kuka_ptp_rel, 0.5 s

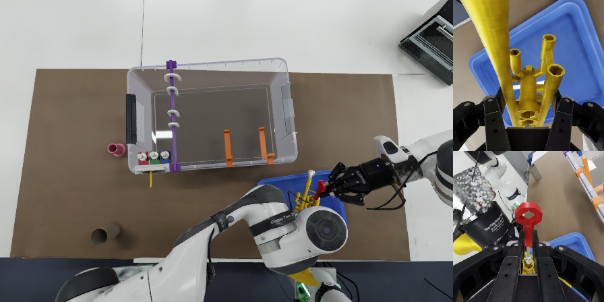R joints 7 0 -20 -117 51 74 -92, 425 -274 284, -38 83 -41, 80 8 -59, 12. L joints -35 34 -40 -80 8 117 133, 319 -262 173, -15 -25 -96, 31 91 -28, 57. Camera 460 4 891, 13 -1 -99, 1 -100 1

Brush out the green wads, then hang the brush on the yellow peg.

R: PTP_REL {A1 -0.21, A2 0.02, A3 0.21, A4 0.08, A5 0.03, A6 -0.04, A7 0.03}
R: GRIP(0.1)
L: PTP_REL {A1 0.00, A2 0.00, A3 0.00, A4 -0.02, A5 0.00, A6 0.22, A7 0.00}
L: GRIP(16.1)
